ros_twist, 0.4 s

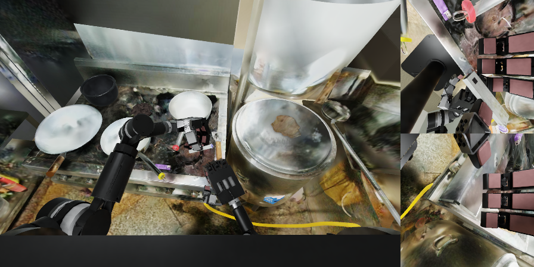R 466 -28 7, 25 93 -27, 94 -29 -15, 25, tips -22 93 159, -27 114 143, -29 136 121, -33 156 96. L 546 2 172, -39 -92 -8, -48 13 87, 16, tips -20 -99 156, -24 -127 145, -40 -133 111, -39 -150 84. Base. Camera 115 0 871, 59 1 -81, 0 -100 -1

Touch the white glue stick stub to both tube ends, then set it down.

right_twist: {linear: {x: -0.003, y: -0.009, z: 0.000}, angular: {x: 0.01, y: 0.00, z: -0.01}}
right_gripper: {position: 0.018}
right_thumb: {thumb_x: 0.000, thumb_y: 0.000, thumb_z: 0.000}
right_index: {index_x: -0.008, index_y: -0.013, index_z: -0.012}
right_middle: {middle_x: -0.008, middle_y: -0.015, middle_z: -0.013}
right_ring: {ring_x: -0.002, ring_y: -0.017, ring_z: -0.014}
left_twist: {linear: {x: 0.000, y: 0.000, z: 0.000}, angular: {x: 0.00, y: 0.00, z: 0.00}}
left_gripper: {position: 0.014}
left_thumb: {thumb_x: 0.000, thumb_y: 0.000, thumb_z: 0.000}
left_index: {index_x: 0.000, index_y: 0.000, index_z: 0.000}
left_middle: {middle_x: 0.000, middle_y: 0.000, middle_z: 0.000}
left_ring: {ring_x: 0.000, ring_y: 0.000, ring_z: 0.000}
cmd_vel: {linear: {x: 0.000, y: 0.000}, angular: {z: 0.000}}
